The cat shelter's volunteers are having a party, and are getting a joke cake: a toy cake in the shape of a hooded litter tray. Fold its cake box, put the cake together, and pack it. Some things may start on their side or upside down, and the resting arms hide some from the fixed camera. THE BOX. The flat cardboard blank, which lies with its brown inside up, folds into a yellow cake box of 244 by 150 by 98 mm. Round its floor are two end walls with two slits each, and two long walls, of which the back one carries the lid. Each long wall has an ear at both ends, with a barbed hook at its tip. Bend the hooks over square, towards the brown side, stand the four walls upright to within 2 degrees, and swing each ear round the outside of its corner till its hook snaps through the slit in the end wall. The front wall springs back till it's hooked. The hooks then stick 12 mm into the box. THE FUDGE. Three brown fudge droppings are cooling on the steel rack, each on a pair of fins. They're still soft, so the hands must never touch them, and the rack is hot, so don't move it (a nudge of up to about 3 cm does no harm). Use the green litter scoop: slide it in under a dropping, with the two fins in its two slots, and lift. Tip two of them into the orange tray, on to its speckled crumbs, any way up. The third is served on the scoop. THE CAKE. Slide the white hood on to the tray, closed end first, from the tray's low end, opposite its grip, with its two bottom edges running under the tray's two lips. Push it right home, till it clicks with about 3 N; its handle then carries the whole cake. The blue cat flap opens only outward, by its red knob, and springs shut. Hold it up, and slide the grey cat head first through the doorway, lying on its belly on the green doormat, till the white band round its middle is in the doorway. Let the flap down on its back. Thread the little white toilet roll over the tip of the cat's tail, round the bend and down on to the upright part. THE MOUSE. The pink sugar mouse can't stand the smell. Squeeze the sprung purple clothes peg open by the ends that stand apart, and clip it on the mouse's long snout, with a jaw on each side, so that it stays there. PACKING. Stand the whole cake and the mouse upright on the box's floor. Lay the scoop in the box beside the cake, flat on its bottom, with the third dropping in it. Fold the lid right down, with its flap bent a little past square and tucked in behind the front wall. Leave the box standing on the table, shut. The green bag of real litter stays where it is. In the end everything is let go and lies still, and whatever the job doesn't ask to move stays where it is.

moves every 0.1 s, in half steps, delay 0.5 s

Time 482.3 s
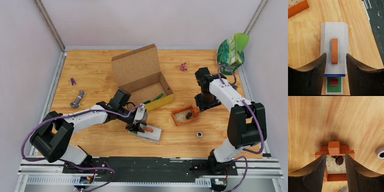C559 R571723362524597506526499403036 L500720334584548476474497403035

L508508505506494504500
L506508504504494504500
L502506504504496504500
L498502504504496504500
L498502504504496504465
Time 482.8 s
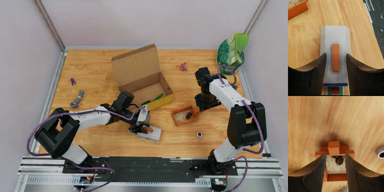C559 R571723362524597506526499403036 L503722334585547476474497403035

L498502504504496504465
L498502504504496504477
L498502504504496504489
L498502504504496504489
L498502504504496504489
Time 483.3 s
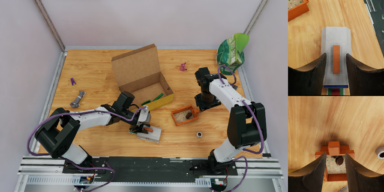C559 R571723362524597506526499403036 L504722334585547477475498403029

L498502504504496504490
L498502504502496504490
L498498504
L498496502
L498488500
L498480500
L498478498
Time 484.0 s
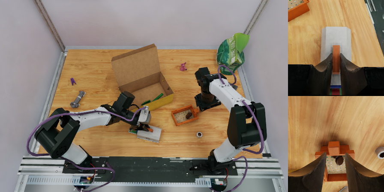C559 R571723362524597506526499403036 L504722334585548478475499403011

L500474498
L504476500
L506476500
L508478503
L510478503
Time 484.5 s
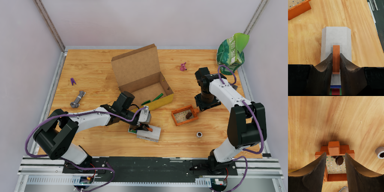C559 R571723362524597506526499403036 L503722334584550480477499403011

L510478503
L510478503
L510478503
L510478503
L510478503
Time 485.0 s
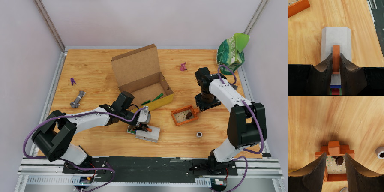C559 R571723362524597506526499403036 L502722334584551480478499403011

L510480503502504494490
L508484501502504494490
L506488498502504494490
L506488500502504494490
L508488501502504494490
L508488501502504494490
L508486501502504494490
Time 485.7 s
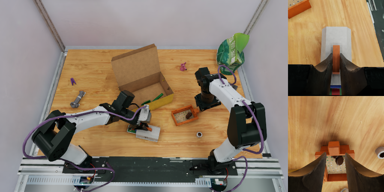C559 R571723362524597506526499403036 L502721334584551480478498403011

L508486503502504494490
L508486501503504492490
L508488501505504492490
L508488501505504492490
L508488501505504492490
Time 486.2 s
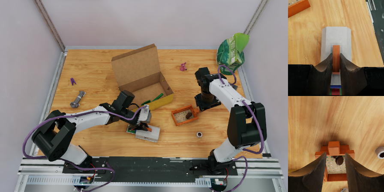C559 R571723362524597506526499403036 L502721334583551479478497403011

R500496502498498504500 L508476501505504492490
R500490502495498508500 L508464501505504492490
R498484502487496519500 L508452501505504492490
R502476504480494529500 L508444501505504492490
R502478504475494538500 L514454505502498496490
R498486496471490544500 L518470505502494500490
R493494490473488548500 L531482516502482506490
R491498489475488552500 L540486527501470512490
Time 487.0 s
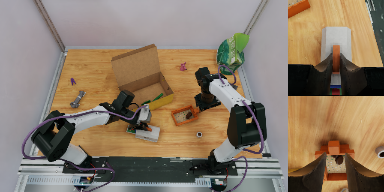C559 R570723362523597505526499404036 L502719334583551479478497403012

R489502491480490555500 L553482542503458512490
R486504495484490559500 L563478554505450508490
R486510497490492555500 L562484562506444504490
R484512499495494552500 L558490562506446502490
R484510501499494542500 L548490559506452498490
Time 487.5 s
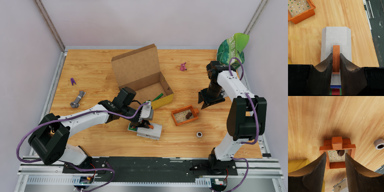C559 R572720365502600494528494404036 L505713334583553483481497402011

R486506501500496534500 L545484555507458492490
R488508501500496526500 L543482551507464490490
R490508501501498520500 L541480545507470488490
R494508502501500518500 L541480541509474489490
R494508500501500516500 L538480537509478487490
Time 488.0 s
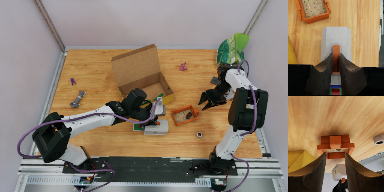C559 R572723364473595485532494405036 L514712339579561505508497400012

R496508498499502514500 L538480537509478487490
R496510498499502510500 L538478535509480487490
R496508498497502510500 L536478534509482487490
R496508498497500508500 L532478530509488487490
R496506496497500508500 L528480526509492487490
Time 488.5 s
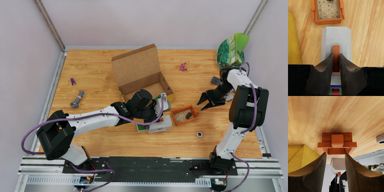C559 R571724365465593486533498406036 L517711343577561518525497403012

R496506498497500508500 L527480524509494489490
R496504498499502508500 L525482522509496489490
R496504498499502508500 L525482520509498489490
R496504498497502508500 L525482520509498489490
R496504496497502508500 L525482518509498489490
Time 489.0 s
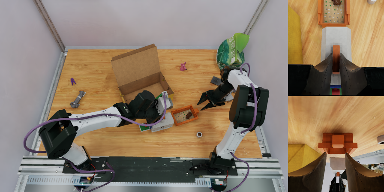C559 R571724365464592486533499406036 L519711345576561524532497405012

R496504496497502508500 L525482518509498491490
R496504496497502508500 L525484518509498491490
R496504496497502508500 L525484518509498491490
R496504496497502508500 L523484518509500491490
R496504496497502508500 L523486518509500491490
R498504498 L523484518509500491490
L523486518509500491490
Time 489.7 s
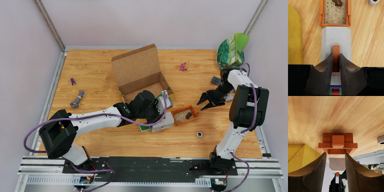C559 R571724365464592486534499406036 L519711345576560525533497406012

L523484518509500491490
L523484518509500491490
L523486518509500491490
L523484518509500491490
L523484518509500491490
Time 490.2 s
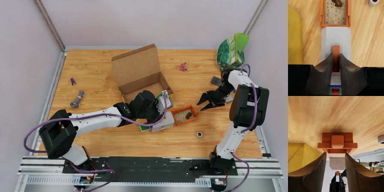C559 R571725365460591486532499405036 L519710345576560525533497406012

L523484518509500491490
L523484518509500491490
L523484518509500491490
L521486517509500491490
L517486513509500491490
L511488511507498492490
L506490506504498496490
L504494504
L502496504
L502496502
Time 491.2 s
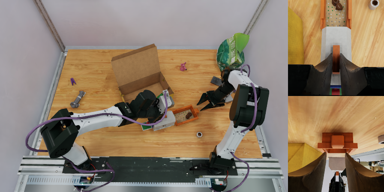C559 R571725365460590486533499405036 L521710347577558526533498406012

L502498502
L502498502
R498504500 L504500502
R498510498 L506504502
R496520498 L510510503502502498490
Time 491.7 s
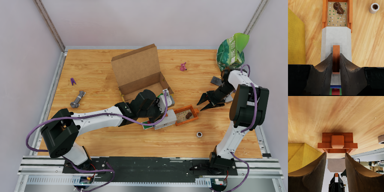C559 R571725365460591486533499405036 L522709347578557527534499406012

R494532494 L516514503
R492538493500502500500 L518516505
R492536495 L518516503
R492530501 L514512503
R492524503 L512506503
R490522503 L510504503
R488522501 L508504503
R486518499 L506504500
R484516499 L504502500
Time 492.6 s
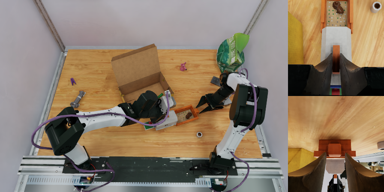C559 R571730363460590485533499405036 L524713348577557527533499406012

R484510499
R482508499
R484504499
R486504499
R488502499
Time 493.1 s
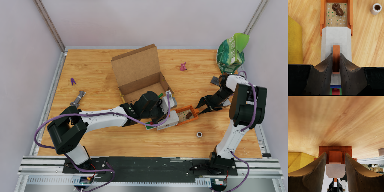C559 R571733363460591486532500405036 L525713348578556527533499406012

R488502499
R488502497 L498504500
R488502497 L496506498
R490500497 L496506498
R492500499 L496506498
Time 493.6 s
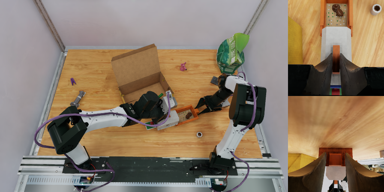C559 R570734363460591487532501405036 L526713348578556527533500406012

R492500499 L496508498
R492500499 L496508498
R492500499 L496506498
R492500499 L496506498
R492500499 L496506498
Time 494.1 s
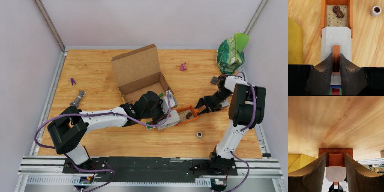C559 R569734363460591487532500405036 L526713349579555528533500406012

R494500500 L494506498
R494500500 L496506498
R494500500 L496506498
R494500500 L496506498
R496500500 L496506498
R496500498 L496506498
R496500498 L496506498
R496500498 L496506498
R496498500 L496506498
R496498500 L496506498
R496498500 L496506498
L496506498
L496506498
L496506498
L498504498
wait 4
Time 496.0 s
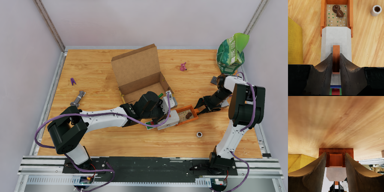C559 R569735363460591486531500405036 L526713348579555527533500406012

L502500500
L504500502
L510500503
L516500505
L522498507
L525498510
L527498510
L527498510
L526498508
L524498508
